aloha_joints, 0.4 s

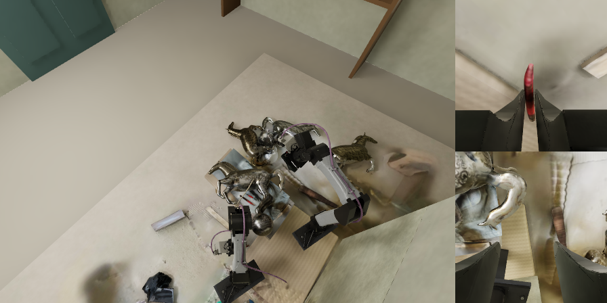R joints -7 81 83 -66 -5 -19, 297 -261 206, 43 3 -90, 22 -97 7, 60. L joints -29 133 20 23 -6 -97, 138 135 -189, 6 9 -99, 93 -37 2, 10. Camera 17 285 1257, 42 -25 -87, -51 -86 0
[-0.500, 2.321, 0.352, 0.409, -0.101, -1.698, 0.12, -0.116, 1.421, 1.452, -1.157, -0.088, -0.331, 0.69]

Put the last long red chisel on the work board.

[-0.336, 1.579, 0.392, -0.304, -0.131, -1.380, 0.00, -0.116, 1.421, 1.452, -1.157, -0.088, -0.331, 0.69]
